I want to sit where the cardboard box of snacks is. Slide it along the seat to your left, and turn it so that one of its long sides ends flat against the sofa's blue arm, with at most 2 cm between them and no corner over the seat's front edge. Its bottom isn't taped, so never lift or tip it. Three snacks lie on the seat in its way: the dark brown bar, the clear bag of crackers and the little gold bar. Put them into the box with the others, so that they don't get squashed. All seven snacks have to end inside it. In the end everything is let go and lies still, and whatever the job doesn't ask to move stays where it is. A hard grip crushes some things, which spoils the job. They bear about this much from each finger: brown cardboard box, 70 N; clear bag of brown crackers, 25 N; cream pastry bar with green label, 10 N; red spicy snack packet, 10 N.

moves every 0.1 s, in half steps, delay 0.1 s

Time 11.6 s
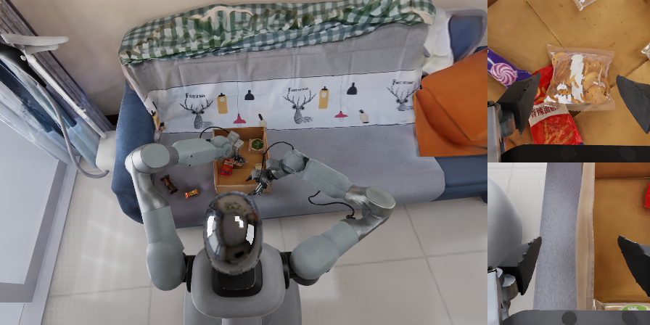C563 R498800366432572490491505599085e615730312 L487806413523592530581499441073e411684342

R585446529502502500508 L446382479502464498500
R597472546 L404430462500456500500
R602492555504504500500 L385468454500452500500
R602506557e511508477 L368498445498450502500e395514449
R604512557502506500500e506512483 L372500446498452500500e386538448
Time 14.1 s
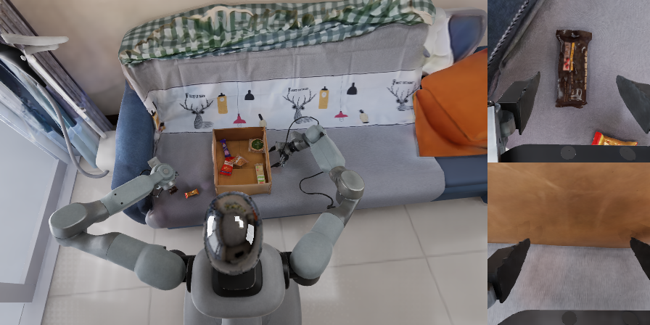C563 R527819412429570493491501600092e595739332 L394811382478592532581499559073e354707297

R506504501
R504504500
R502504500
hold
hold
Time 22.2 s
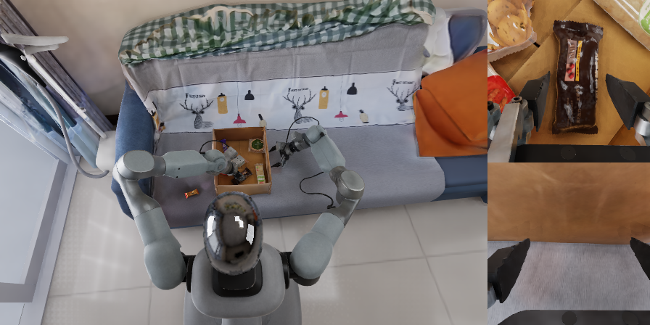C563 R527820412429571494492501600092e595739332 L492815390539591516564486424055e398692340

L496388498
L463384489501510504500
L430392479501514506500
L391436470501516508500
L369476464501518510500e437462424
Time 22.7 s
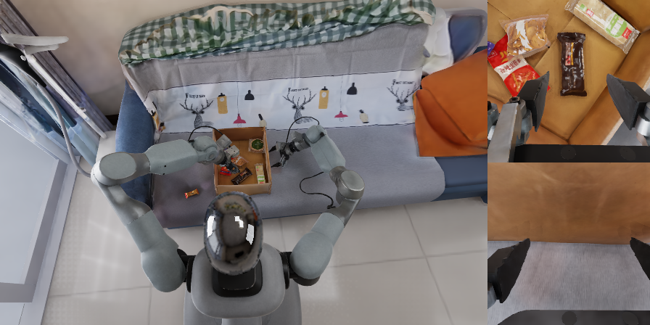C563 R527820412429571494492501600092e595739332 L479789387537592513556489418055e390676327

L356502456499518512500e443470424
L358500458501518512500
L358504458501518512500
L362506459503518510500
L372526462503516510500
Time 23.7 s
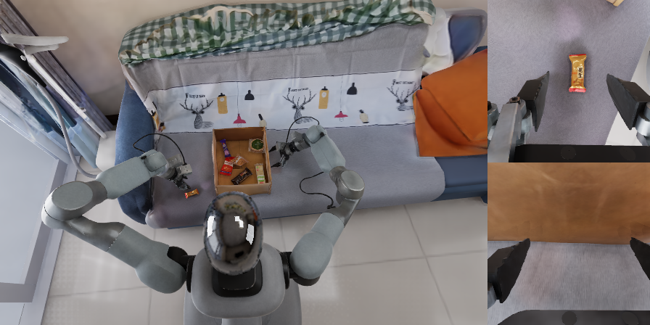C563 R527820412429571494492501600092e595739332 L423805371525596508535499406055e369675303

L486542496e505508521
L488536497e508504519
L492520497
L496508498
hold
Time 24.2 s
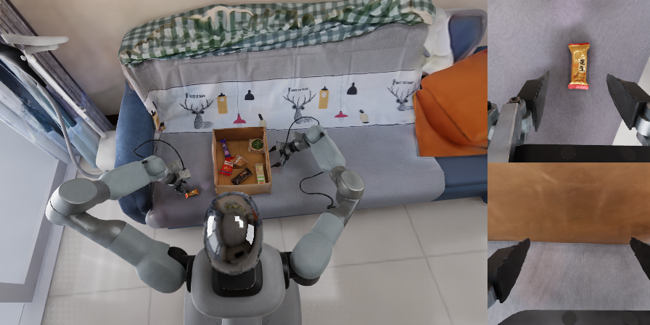C563 R527820412429571494492501600092e595739332 L422811371525596508535499406055e369678307

hold
L500516498500500500492
L504534499500500500492
L507552495498502500494
L509558495
L506558497
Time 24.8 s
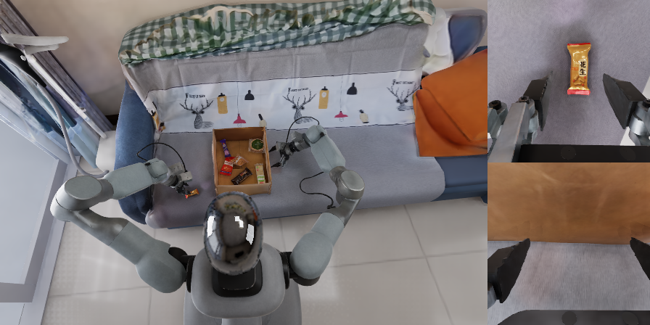C563 R527820412429571494492501600092e595739332 L423820371525596508534499406048e370681311

L508552497
L506538499
L504526499
L502514500
L502510500
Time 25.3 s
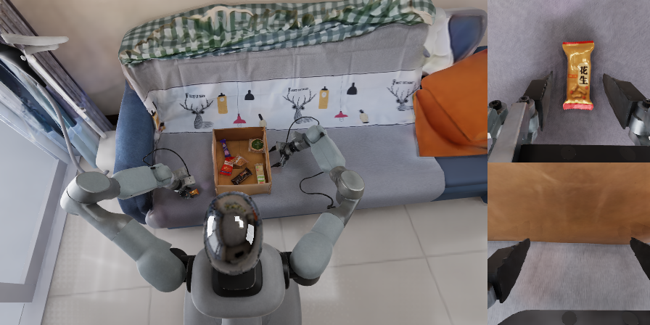C563 R527820412429571494492501600092e595739332 L424829370525596508534498406048e371686316

L502504500
Le494508497
hold
hold
hold
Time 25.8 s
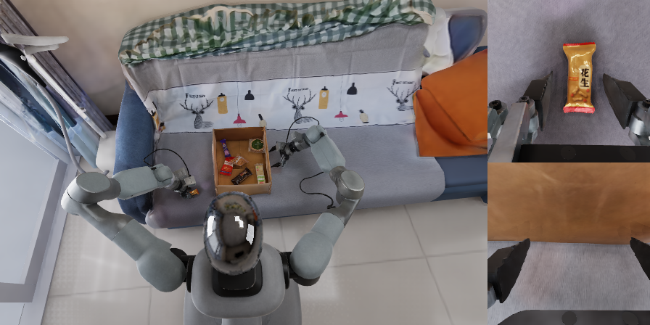C563 R527820412429571494492501600092e595739332 L424829370525596508534499406048e371687316

hold
L500502498500500500460
L500500500500500500460
L500500500500500500461
L500500500500500500480
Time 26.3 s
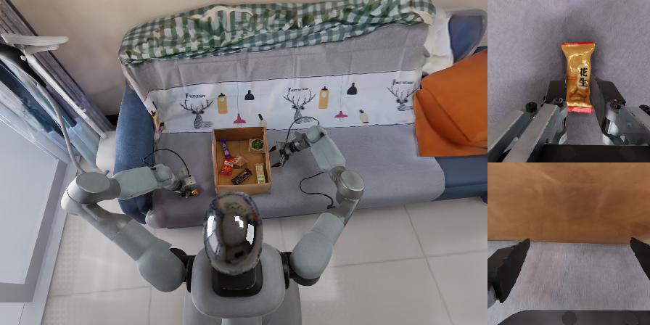C563 R527820412429571494492501600092e595739332 L424830370525596508534499406021e371687316

L500500500500500500480
L500500500500500500480
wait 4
L500474500
L500446500
L501406504
L502382500
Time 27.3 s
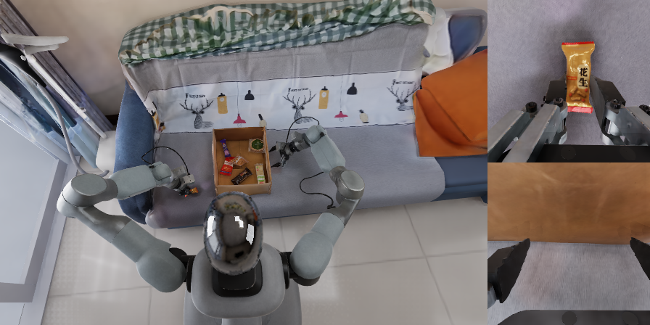C563 R527820412429571494492501600092e595739332 L424820370525597507534498406021e370682311

L509362509
L513356512
L544384548
L573416578
L592456600
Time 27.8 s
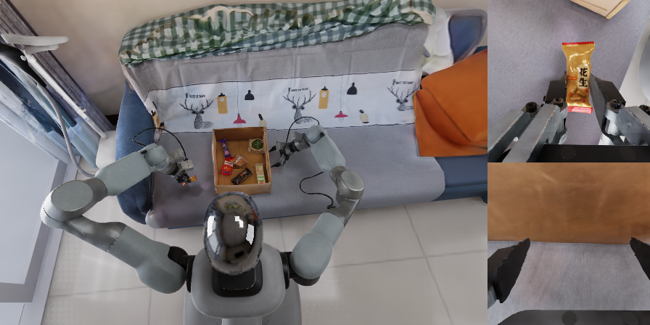C563 R527820412429571494492501600092e595739332 L433790377525596507534498406021e377669307

L599484611e604484604
L601500613e616494607
L600498619
L600498619
L602498617
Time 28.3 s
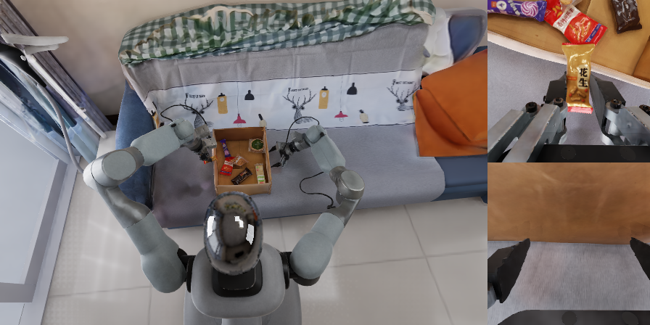C563 R527820412429571494492501600092e595739332 L458788404525597507534498406021e402670330

L602498617
L604496620e618558569
L593532610
L581568599
L543602558
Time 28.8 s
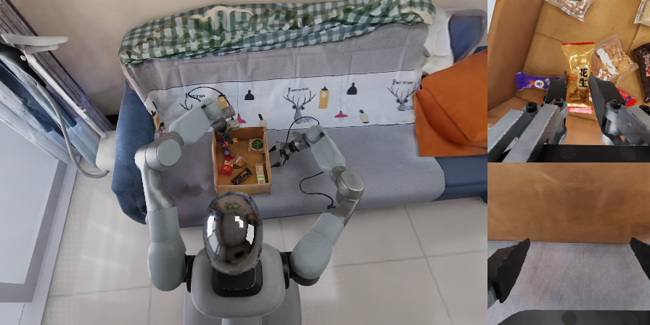C563 R527820412429571494492501600092e595739332 L483796429525597507534498406021e425686346

L516612530
L498598514e494580519
L502584502e490570513
L506552503
L501536504
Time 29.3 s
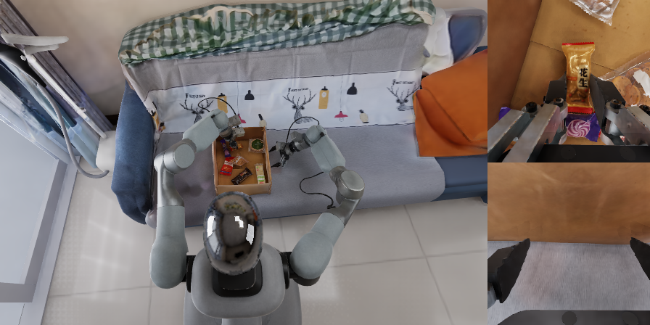C563 R527820412429571494492501600092e595739332 L485819432525597507534498406021e431704352

L501518506
L503512504
L503504504
hold
hold
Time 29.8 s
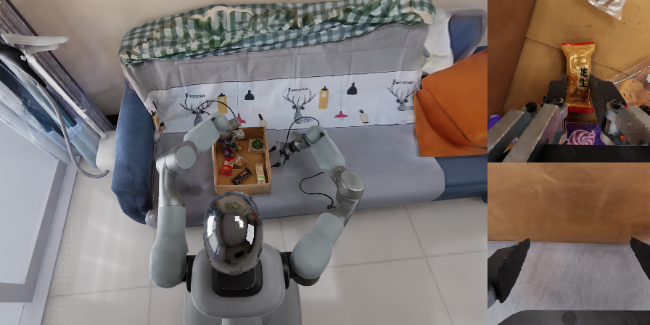C563 R527820412429571494492501600092e595739332 L485821432525596507535498406021e431708353

hold
hold
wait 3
R496500498 L500498500500500500518
R494498497 L500494500500500500518
R489498495 L500470500500498500516
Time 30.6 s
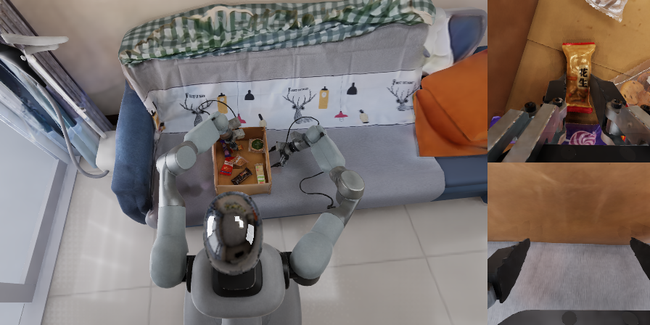C563 R527820412429570494492501600092e595739332 L485821433525596508534499406032e431706352

R489500495500502500500 L500446498500496500506
R487500492 L500408500
R487500492 L500384498500494500500
R473500493 L487366492500490498500e455420474
R455500490500500500500 L472364482500486496500e438416466
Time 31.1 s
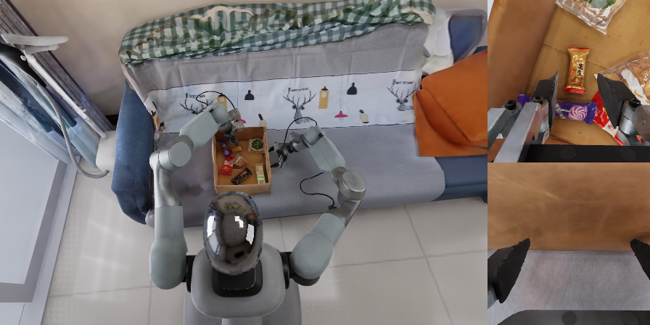C563 R524820412429571495494501600092e596739332 L484798433524597510539499408037e425692348

R433500488 L434388466501480492500
R419500488 L411412451503478490500
R401500488 L383454435503474492500
R391500487 L378480429503474492500e380446415
R383498484 L375494422501474490500
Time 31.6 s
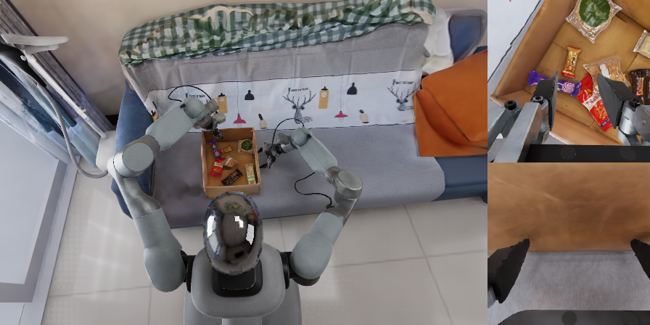C563 R505820411430571496495501600093e591740334 L459778424528594520559500419037e400675332

R379498483500494502500 L374492426503474490500
R377498483500494502500 L378490429505476491500
R377498485 L382490429505476491500
R379498485 L381490433507474491500e412504382
R379496485e437530522 L383490435507474491500e422510380
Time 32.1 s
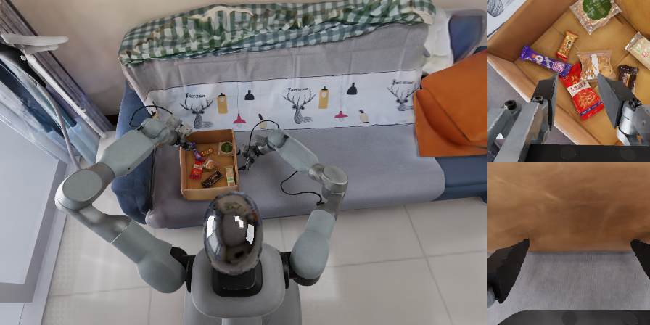C563 R476820409430571495493501600093e579743341 L425775408528590533576500435037e372674306

R379496487500496502500e431532522 L400490443505478493500
R379496487 L415494451505482495500
R392498493 L440492464505488495500
R404498492 L455496472502490496500e486498448
R424500495 L470496480502492496500e504478466
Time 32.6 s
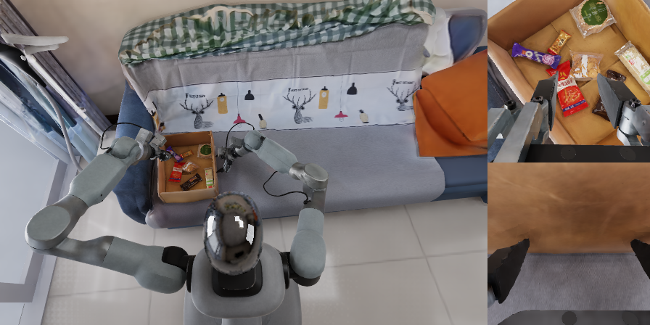C563 R449820406430571494492501600093e564747346 L404773398526587542585499448037e360678285

R436498494500498502500 L474496483502494498500
R458500497 L487500488
R470500498 L499500494e520466502
R486500500 L504502497e521464507
R492498499 L500500496
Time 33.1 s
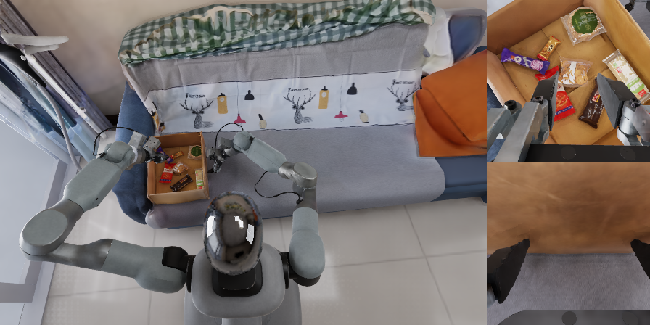C563 R440820406429570493491501600093e555748348 L401772397525586544587500450037e361674281

L504502497
L504500497
hold
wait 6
R494500499
R490500499
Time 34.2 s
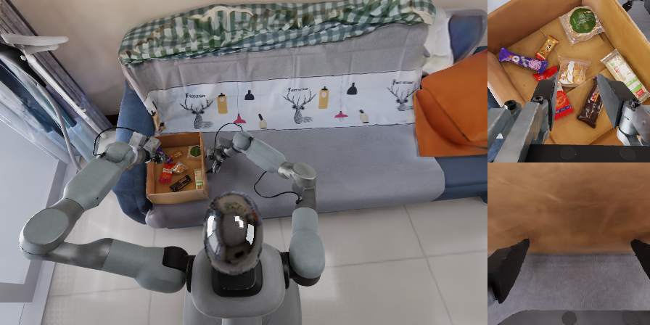C563 R439820406429570493491501600093e555748348 L401772396526586543587499450037e362672282

R486500498
R486502498
R500500500
R500500500
hold
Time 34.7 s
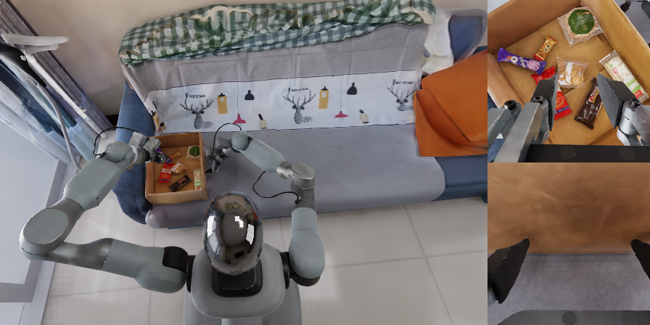C563 R438820406429570493491501600093e554748348 L401772396526586543587499450037e362672282

hold
hold
R496500500500504500500
R494500499500510500500
R492500497500510500500
R491498495500508500500
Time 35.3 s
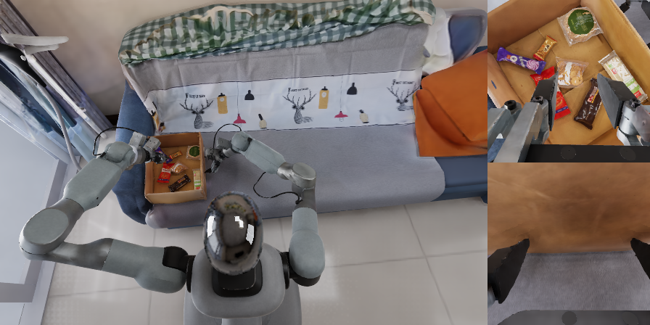C563 R437820407429571497496501600093e555748347 L401772396526586543587499450037e362672282

R490498497
R486498496
R500500500
hold
hold
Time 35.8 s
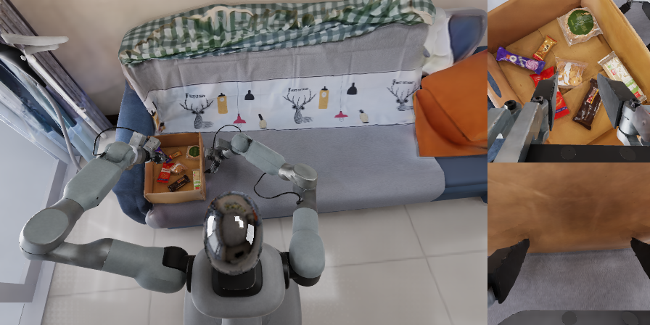C563 R438820407429571498498501600093e556749347 L401772396526586543587499450037e362672282

hold
hold
R520492500 L500500500500500500540
R542486503 L500500500500500500540
R575466509 L500500500500500500540e527464511
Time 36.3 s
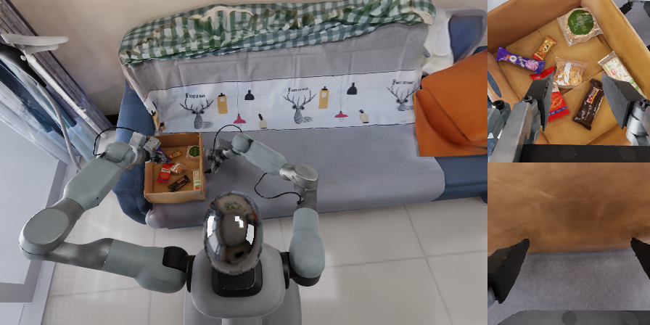C563 R441819406429570498498501600093e560748346 L401772396526586543587499450065e363672282

R593444511 L500500500500500500527e535454514
R583428512 L494502499500500502516
R566426508 L498502500500500500507
R544436503 Le525472511
R538448505 Le529466514
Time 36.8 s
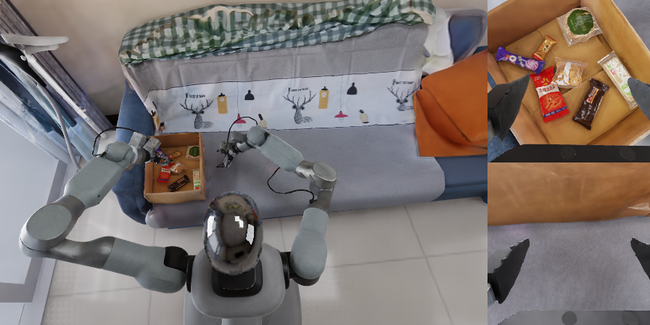C563 R458804408429570498498501600093e573741345 L402772396526586543586499450092e366667283

R528462503
R526470503
R516484502
R510494503
R506500501
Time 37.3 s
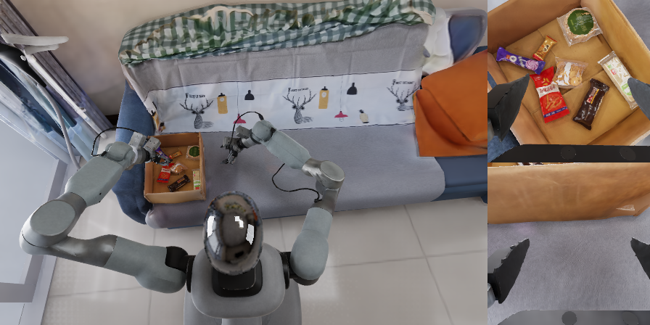C563 R462798408429570498498501600093e577738344 L401772396526586543586499450092e369664284

R506500503
R506500503
R506500503
R506500503
R504502502
hold
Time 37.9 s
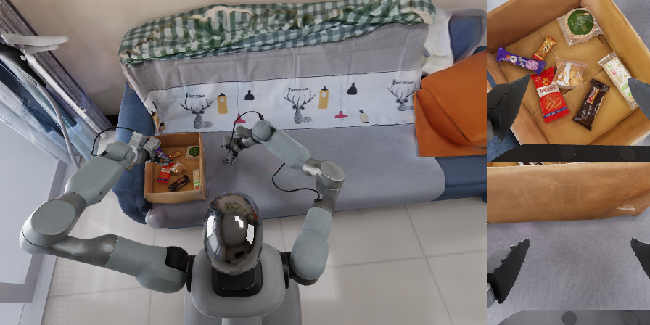C563 R462797408429570498498501600093e577737344 L401772396526586543586499450092e369664284

hold
hold
hold
hold
hold
